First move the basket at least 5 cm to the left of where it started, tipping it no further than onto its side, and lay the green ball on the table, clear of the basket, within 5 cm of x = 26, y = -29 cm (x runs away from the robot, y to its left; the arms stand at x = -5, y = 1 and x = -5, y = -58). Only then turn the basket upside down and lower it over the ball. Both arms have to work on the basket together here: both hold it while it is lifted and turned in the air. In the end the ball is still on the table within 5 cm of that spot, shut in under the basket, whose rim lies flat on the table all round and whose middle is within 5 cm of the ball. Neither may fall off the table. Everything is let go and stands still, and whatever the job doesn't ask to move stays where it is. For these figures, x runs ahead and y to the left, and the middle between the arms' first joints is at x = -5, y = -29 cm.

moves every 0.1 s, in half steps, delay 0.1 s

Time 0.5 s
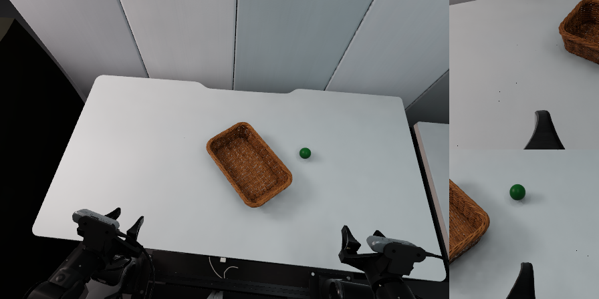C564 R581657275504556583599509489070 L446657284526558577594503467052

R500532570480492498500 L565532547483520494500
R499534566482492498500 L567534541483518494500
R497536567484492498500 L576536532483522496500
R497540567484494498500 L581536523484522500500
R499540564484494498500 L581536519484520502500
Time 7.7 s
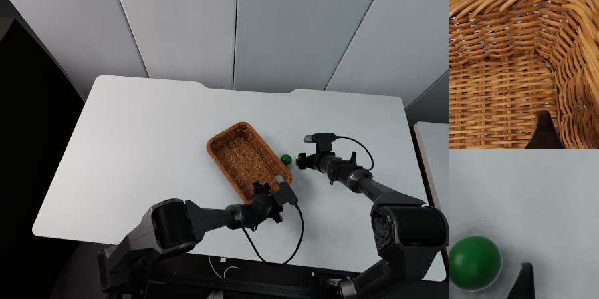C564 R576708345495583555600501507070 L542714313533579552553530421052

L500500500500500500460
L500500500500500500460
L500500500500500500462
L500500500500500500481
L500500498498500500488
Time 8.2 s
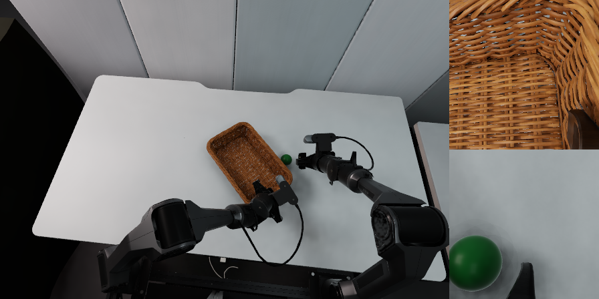C564 R576708345495583555600501507070 L542714314533579552553531421012

L500502498498500498488
L500500498498500498488
L495480507498496498490
L490460515496492496490
L477442531491486493490
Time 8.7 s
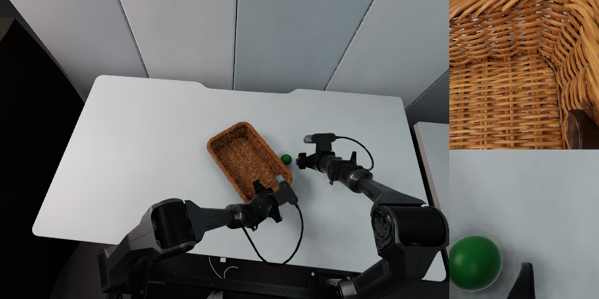C564 R576708345495583555600501507070 L541713314532579552553530421012

L469428544489480487490
L462424554486478485490
L472442539493486491490
L474444539495490489490
L473436543496490484490
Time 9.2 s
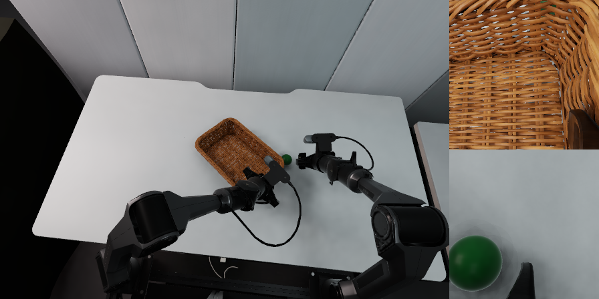C564 R576708345495583555600501507070 L535704322531582548567518427012

L469426550494488481490
L460422557496484478490
L458426555498484478490
L459426553499486476490
L475444533502494486490
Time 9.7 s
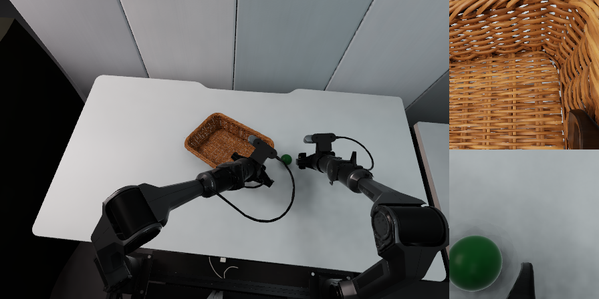C564 R576708345495583555600501507070 L528692332536581547578502438012

R494500499 L475442533502494484490
R485498496500496500500 L472436537504492479490
R481498494 L468426542505490475490
R471496489500492500500 L465418548507486473490
R462496484500490500500 L465416546507486471490
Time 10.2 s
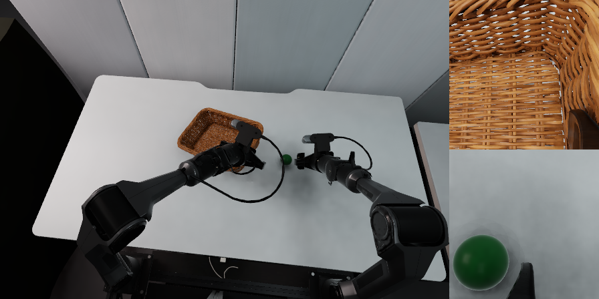C564 R575708345495583555600501508070 L522684339541577549584490446012

R462494484500488500500 L472424539507488473490
R460490484502488500500 L474420539509488471490
R456488483502488500500 L472416541511486469490
R464490486502490500500 L477426533511490475490
R460492484502490500500 L478422537513486470490
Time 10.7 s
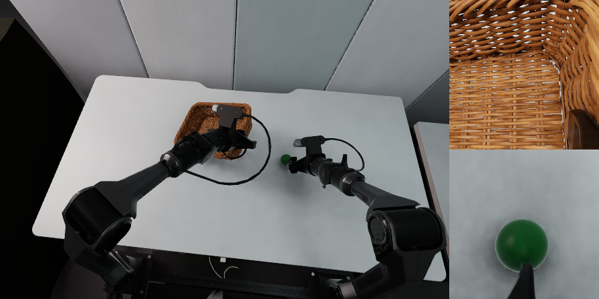C564 R567708342490584554599501516070 L514671349548568555587472459012

R456494481502488500500 L476416539514482466490
R464494486502490500500 L483432530513486474490
R474506497502492500500 L479428532513484472490
R479520508502494500500 L478424535513480470490
R482534520 L474422539510474465490
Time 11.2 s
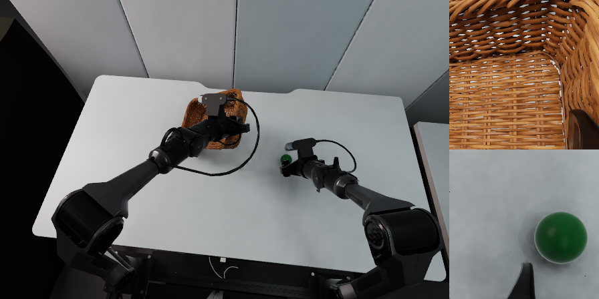C564 R560708340487584553597501522070 L511662355552557563585456470012

R485544528 L472420541508470461490
R488540536 L476432537504468461490
R488534538 L478440535502466464490
R489526531 L477454531499464470490
R491520527 L473470529493462473490
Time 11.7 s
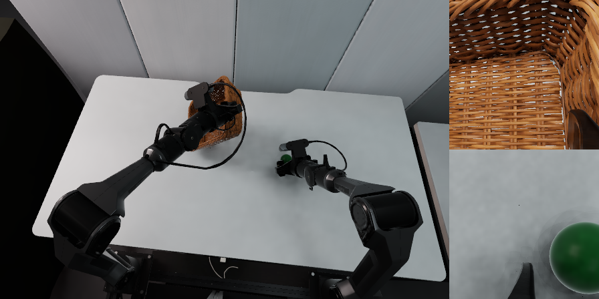C564 R559717343487584552597501523070 L507654362553546571576436486012

R492512521 L471490525487462475490
R492506517 L472506519483464478490
R493500513 L483506512489478487490
R495498509 L492510505493486495490
R495496509 L498512502496494496490
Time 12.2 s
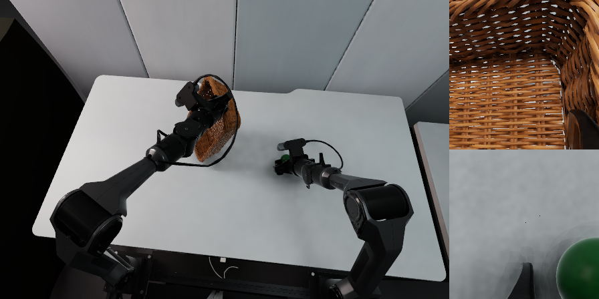C564 R558721346487584552597501524070 L500655367540546580561422514012

R495494507 L500512500496496498490
R495494507 L500512498496496496490
R495494507 L500514498496496498490
R497496506 L498516498496496498490
R498496504 L500516498496496500490
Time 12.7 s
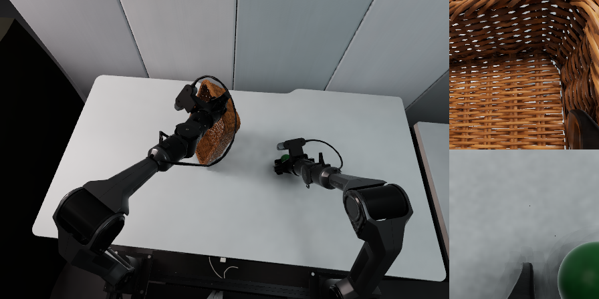C564 R558721347487584553597501524070 L499657367537548580558421520012

L502516496496496498490
L504516496
L506514495
L507514493
L509514493
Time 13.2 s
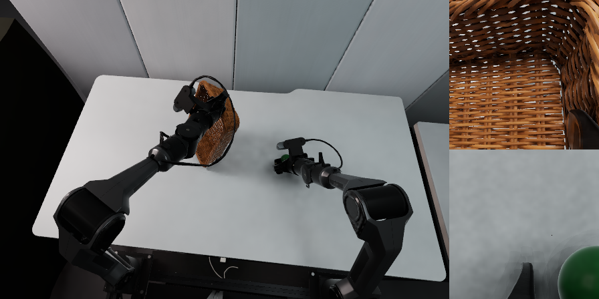C564 R557721347486584553597501524070 L498658368535548581556420523012

L509516493
L509516493
L509514493
L507514493
L506512495
L504512496
L502512498
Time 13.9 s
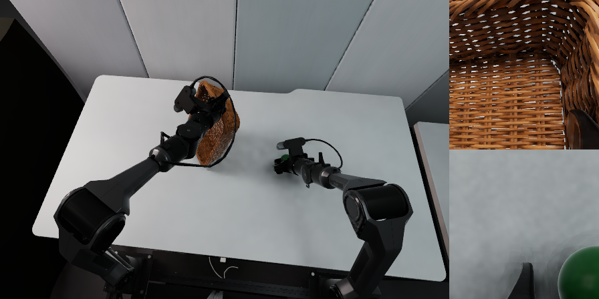C564 R557721347486584553597501524070 L498658368535548581556421523012

L502512498
L502510498
L502510498
L502510498
L502510498
L502510498
L502508498
L502508498
L500508498
L500508498
L500508498
L500506498
L500508498
L500508498
L500508498
L500508498
R500500500500500500460 L500508498
R500500500500500500460 L500508498
R500500500500500500465 L500508498
R500500500500500500479 L500508498
